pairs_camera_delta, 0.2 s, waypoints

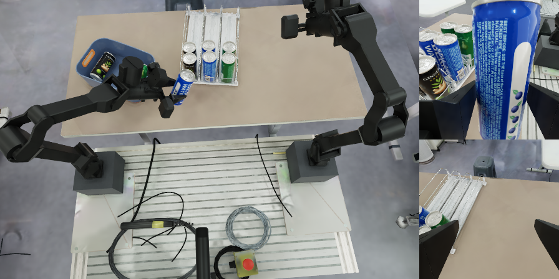R 281 -370 820, -25 -45 86, 96 -23 17, 86. L -99 -168 876, 84 -12 53, 35 87 -35, 48. Camera 929, 0 -35 -94

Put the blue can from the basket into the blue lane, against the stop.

R: position x=-102 y=+9 z=-7 rotation rx=-3.1 ry=-8.1 rz=-10.7 | L: position x=+0 y=+0 z=+0 grip=-43
